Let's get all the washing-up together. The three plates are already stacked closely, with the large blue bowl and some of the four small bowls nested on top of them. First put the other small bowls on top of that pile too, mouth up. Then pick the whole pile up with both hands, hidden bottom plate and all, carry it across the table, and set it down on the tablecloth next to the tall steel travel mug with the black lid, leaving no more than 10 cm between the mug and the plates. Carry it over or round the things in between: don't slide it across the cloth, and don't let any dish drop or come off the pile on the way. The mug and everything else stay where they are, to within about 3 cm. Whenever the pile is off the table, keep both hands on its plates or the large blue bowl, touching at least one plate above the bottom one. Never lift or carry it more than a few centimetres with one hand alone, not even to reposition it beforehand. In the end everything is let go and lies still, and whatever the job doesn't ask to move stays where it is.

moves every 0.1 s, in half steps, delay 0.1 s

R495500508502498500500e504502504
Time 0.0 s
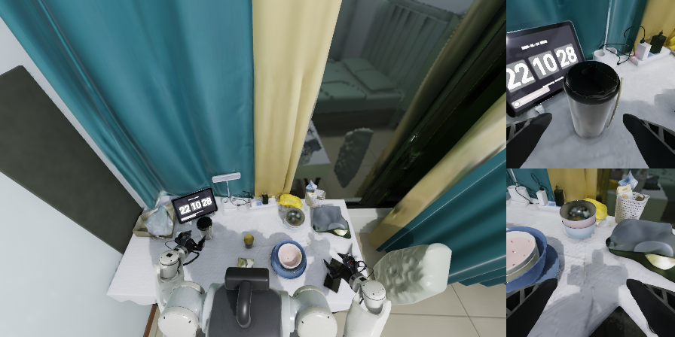C549 R595768333472559576593499536083e564745227 L421766365523558578595504469082e427755243

R479500532504490500500e514510519
R456500564508478501500e530518541
R433498588510466499500e544522563
R414498602510458497500e553522579
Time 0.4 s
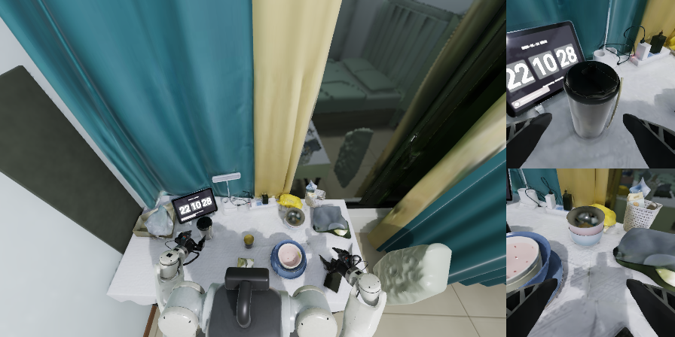C549 R589768341464556574589497546083e568747232 L421766365523558578595504469082e427755243

R401494609513454493500e557518592
R397492606511450487500e562508603
R402494597508448481500e566496609
R414500582506450477500e564484609
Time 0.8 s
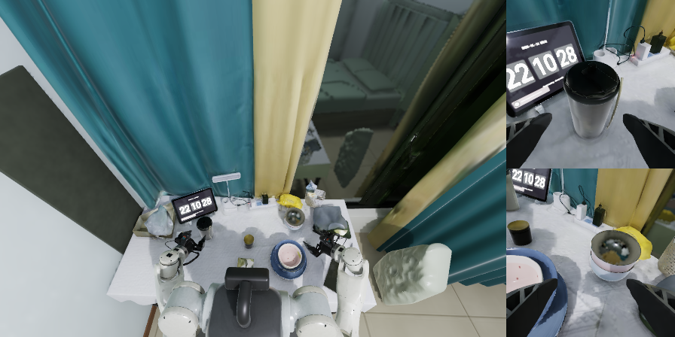C549 R569767362444555563568487572083e579749250 L421766365523558578595504469082e427755243

R431506568503454470500e561472600
R455512552501458466500e555462592
R480514540499464466500e551456579
R499520530497472468500e542454564
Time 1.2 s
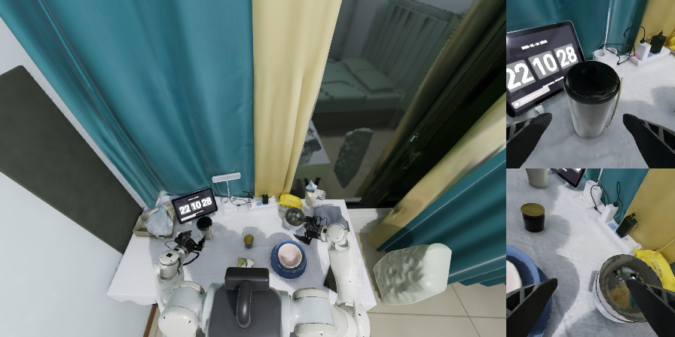C549 R557769374440567545538474589083e591743269 L421766365523558578595504469082e427755243

R514516523499480472500e534458547
R517512516498486478500e525468533
R515508510497492486500e514480519
R506502503499496494500e505492509
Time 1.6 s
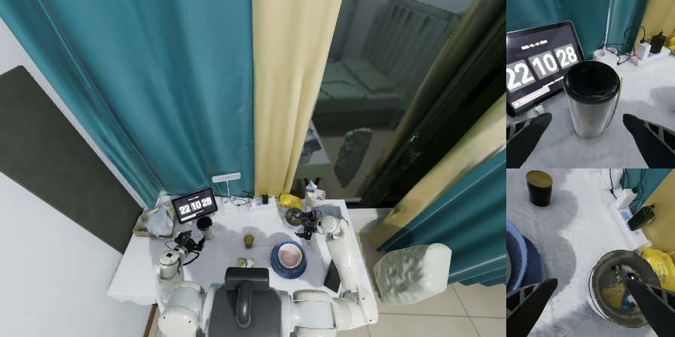C549 R559773378448577536520470593083e597736278 L421766365523558578595504469082e427755243

R502500500
hold
hold
hold
R497510506500500500460
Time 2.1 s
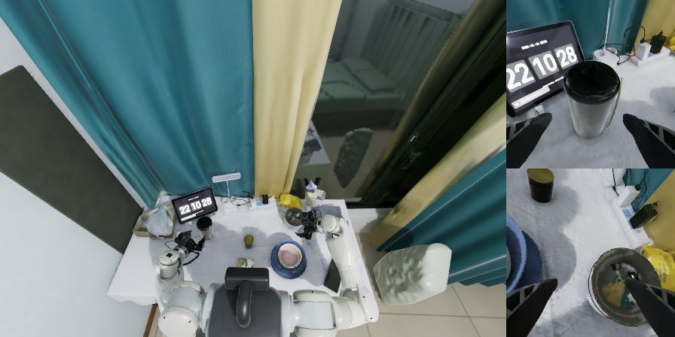C549 R560773379449578535519470594083e598735279 L421766365523558578595504469082e427755243

R495520510500500500460
R493518507500502502467
R493518509500502502486e508490503
R493524511500500500495e507490507
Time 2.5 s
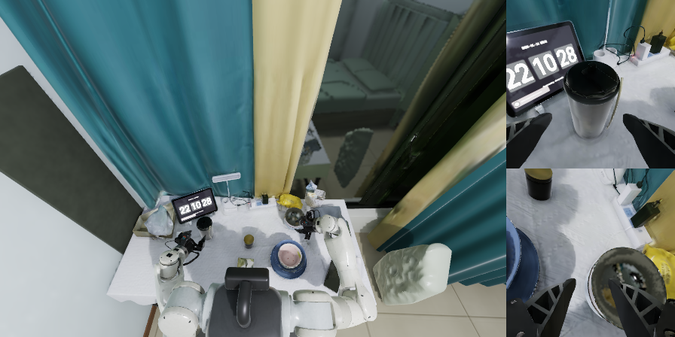C549 R559776380448578536519470593039e597736280 L421766365523558578595504469082e427755243

R493528509
R493520509
R493520509
R493520509
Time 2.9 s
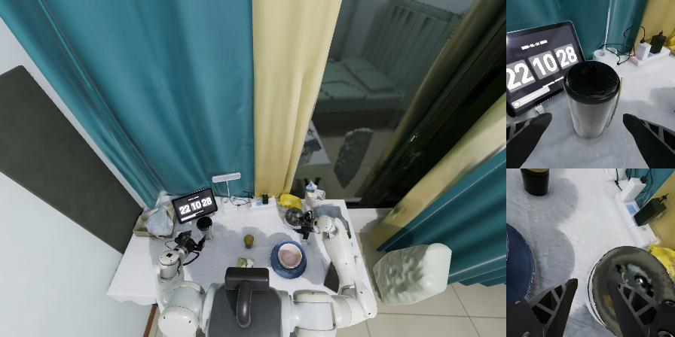C549 R557780382449578535518470594036e597736281 L421766365523558578595504469082e427755243

R491520509
R493518509
R495514508
R495514508
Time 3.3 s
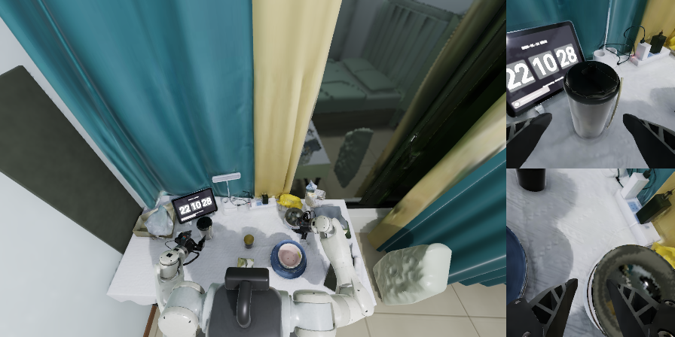C549 R556784383449578535518470594036e596737283 L421766365523558578595504469082e427755243

R495512508e502498504
R495512506e502498504
R497512506
R497512506
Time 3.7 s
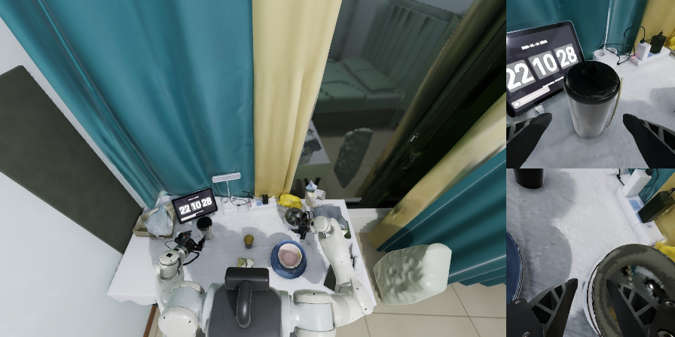C549 R555787384449578535518470594036e595737284 L421766365523558578595504469082e427755243

R495510506
R497508506
R495508506
R498506504
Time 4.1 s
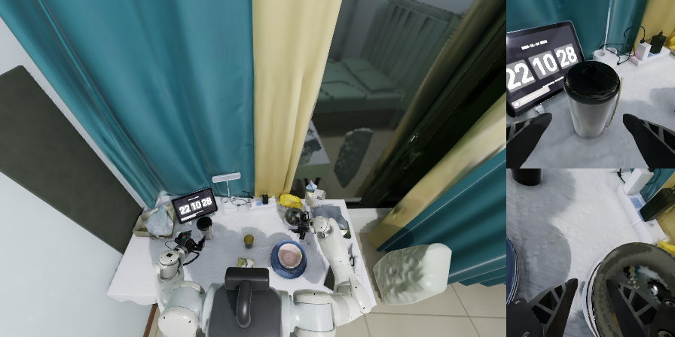C549 R555789385449578535519470594036e594738284 L421766365523558578595504469082e427755243

R498506504
R497506506
R495508506
R498508504
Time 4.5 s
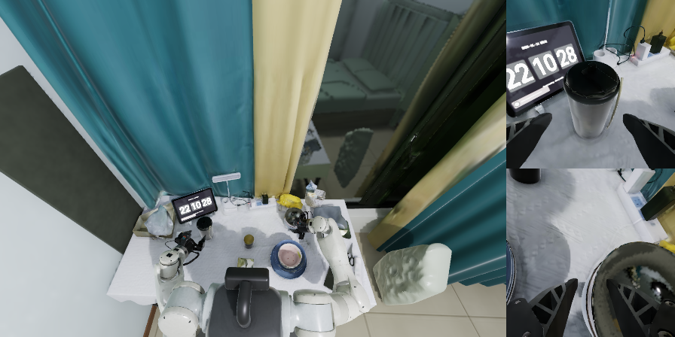C549 R554790386449578535519470594036e594738285 L421766365523558578595504469082e427755243

R498506504
R498506504
R495506506
R497508506
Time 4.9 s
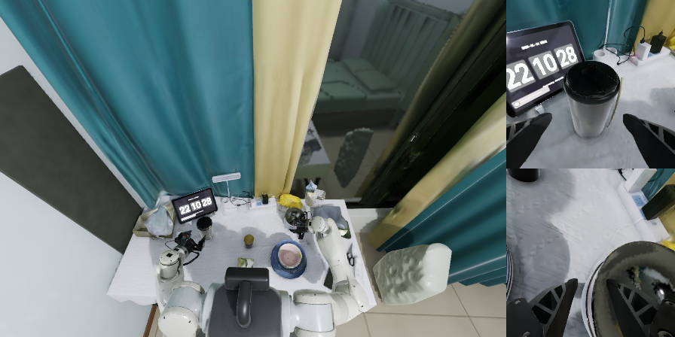C549 R554791386449578535519470594036e593739285 L421766365523558578595504469082e427755243

R498506504
R500504502500502500464
R500502502500502500464
R498500500500500500478
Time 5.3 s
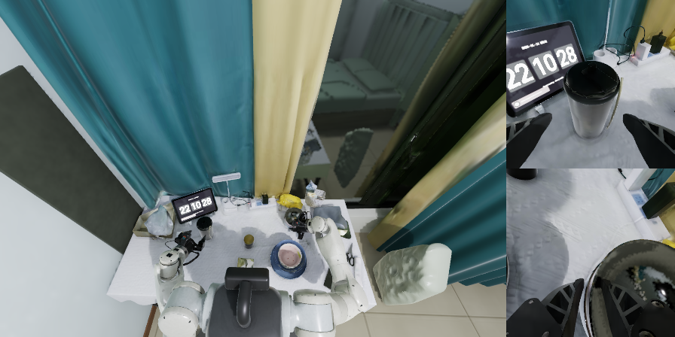C549 R553792387449578536519470593019e593739286 L421766365523558578595504469082e427755243

R498500500500500502485
R498502500500500502485
R498502500500500500485
hold
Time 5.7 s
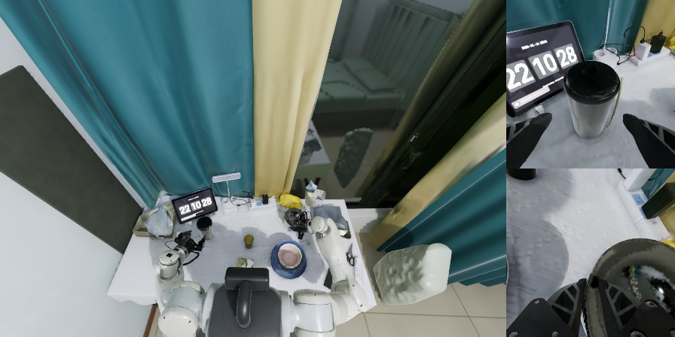C549 R553792387449578536519470593016e593739286 L421766365523558578595504469082e427755243

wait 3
R498486500
R498470498
R496438482
R495412469
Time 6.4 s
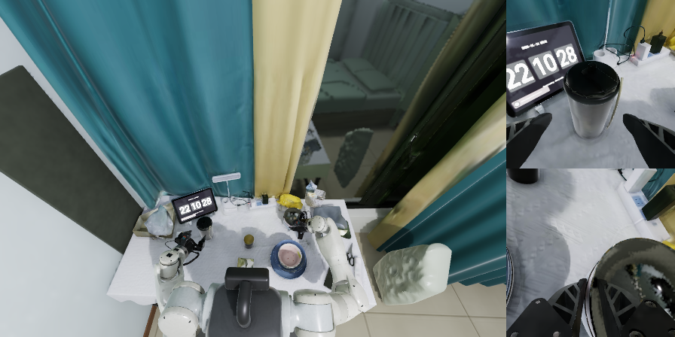C549 R553789385449579535519471594015e594738285 L421766365523558578595504469082e427755243

R492402455
R489404445
R490408441
R490408441
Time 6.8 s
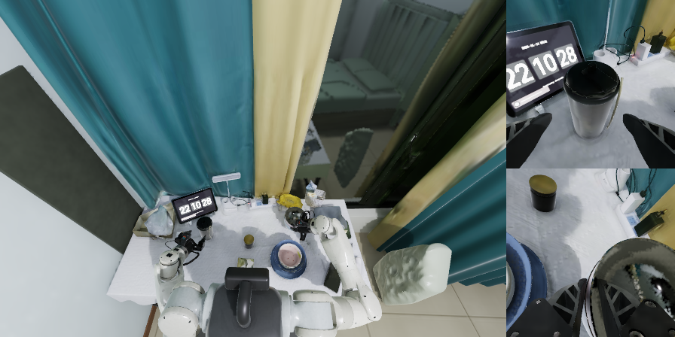C549 R551771376449579535520471594014e600732278 L421766365523558578595504469082e427755243

R490410443e536448459
R489412445e534444463
R494436459
R497458474
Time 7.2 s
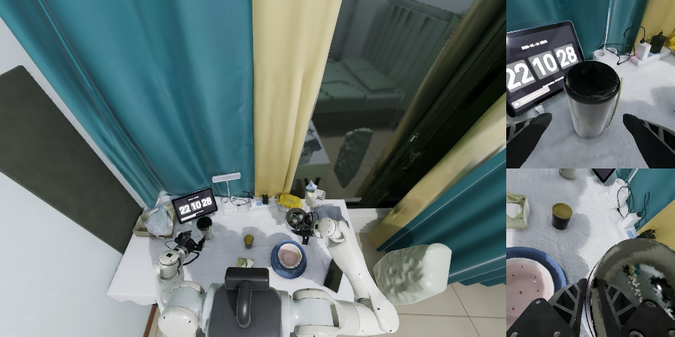C549 R549754364449578535519471594014e606723271 L421766365523558578595504469082e427755243

R497480488
R500490496e507488495
R500496500e504488496
R500496500
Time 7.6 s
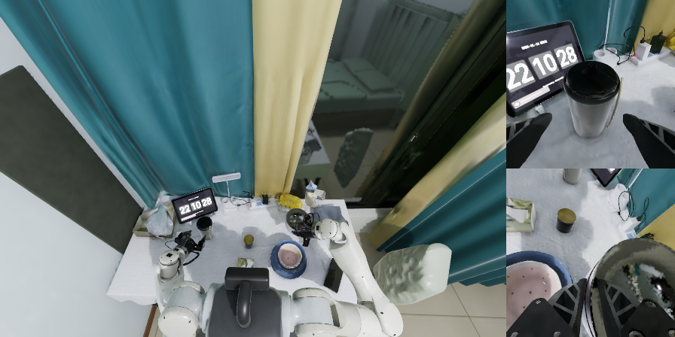C549 R549751362449579535519471594014e607721269 L421766365523558578595504469082e427755243

R498496500
R500494502
R500494502
R500496502
R500496502
R500496502
R500496502
R500496502
R500496502
R500496502
R500496502
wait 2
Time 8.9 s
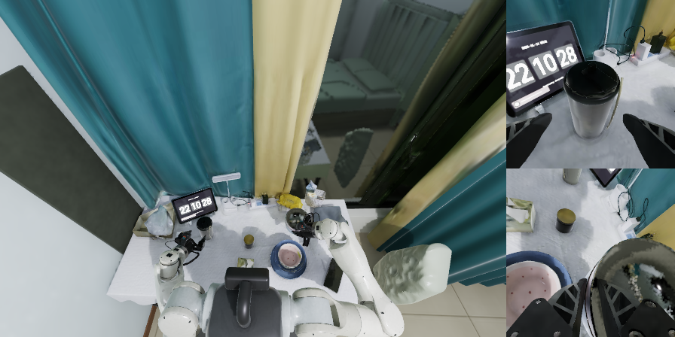C549 R549750362449578535519470594014e608721269 L421766365523558578595504469082e427755243

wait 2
R497502492500496502490e499504494
R487508473500490504490e494514481
R475518447499482506490e488524463
R471526425501474506490e481528446
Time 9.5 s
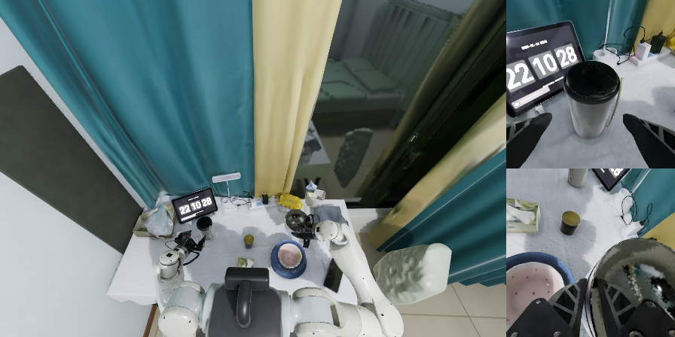C549 R547751358446577533515470594014e607722266 L421766365523558578595504469082e427755243

R477530407502472504490e479526432
R488530400500474500490e476518421
R498528401498478498490e476510421
R505526410498482496490e475502425
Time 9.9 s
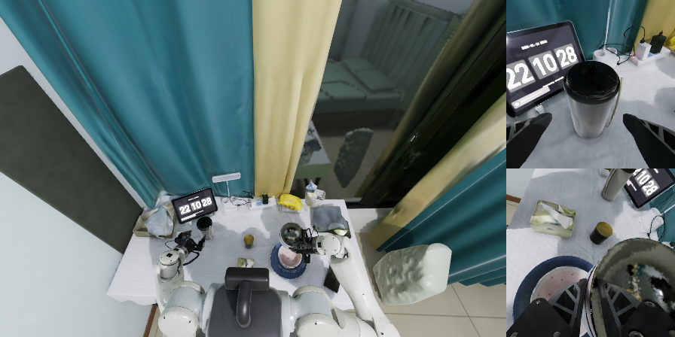C549 R543756340439576522496469595014e603727253 L421766365523558578595504469082e427755243

R509522427499486494490e480496438
R507514452499492494490e488494463
R504506480e495496485
R501502494
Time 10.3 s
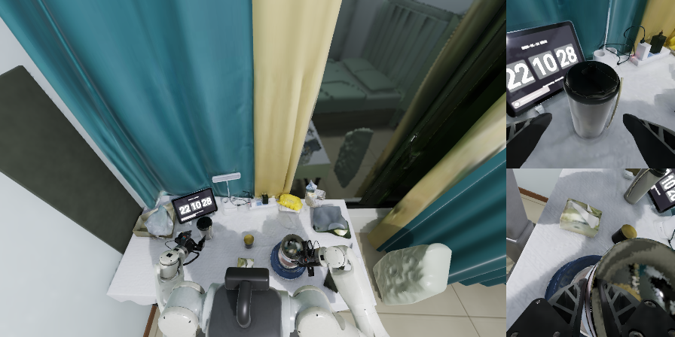C549 R544760328440578517487470594014e599726243 L421766365523558578595504469082e427755243

hold
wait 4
R500512500
R500524500
R500530498e517468494
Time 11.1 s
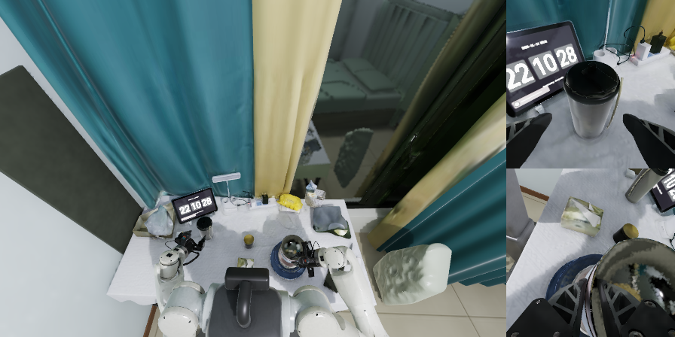C549 R544761328440578517486469594014e599726242 L421766365523558578595504469082e427755243

R500530498e523456494
R503534494
R502532498
R500530498
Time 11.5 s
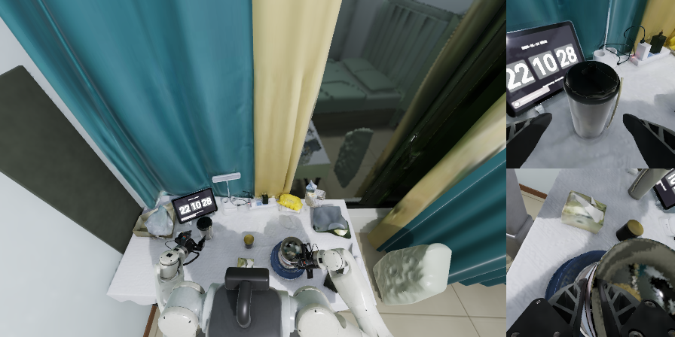C549 R544767328440578517487469594014e601721241 L421766365523558578595504469082e427755243

R500528500e512478505
R500518500498500502521e514478505
R502508496498500500521
R502504498498500500516
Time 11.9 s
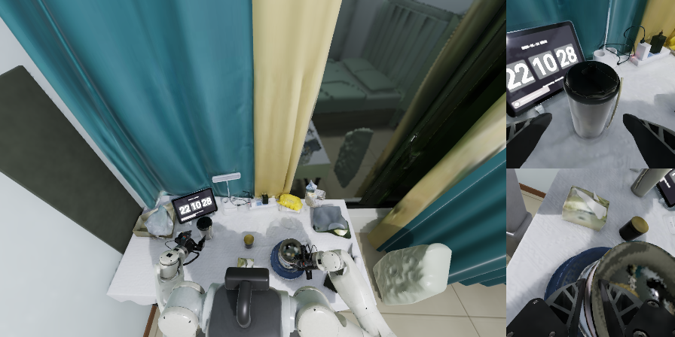C549 R544771328440578517487469594025e603718241 L421766365523558578595504469082e427755243

hold
hold
hold
hold
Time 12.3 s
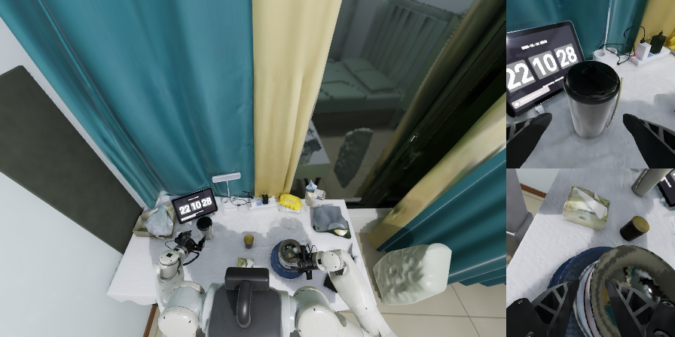C549 R544771328440578516486470594033e603718241 L421766365523558578595504469082e427755243

R500480498
R501460494
R513432509
R524416524
R543420558e539452552
